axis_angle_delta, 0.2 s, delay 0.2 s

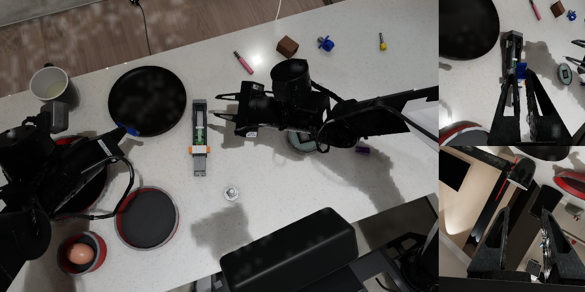R 435 -60 164, 64 61 -47, -77 48 -42, 27. L 444 134 204, 54 -66 -52, -34 -74 58, 8. Camera 186 51 718, 29 -13 -95, -41 -91 0

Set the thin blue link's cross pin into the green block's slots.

right position: 1.6 1.3 -1.1; rotation: 0.96 0.06 -0.28 0.6; gripper: 2.7
left position: 1.4 -5.8 -1.8; rotation: -0.16 -0.88 -0.45 10.9; gripper: 0.0
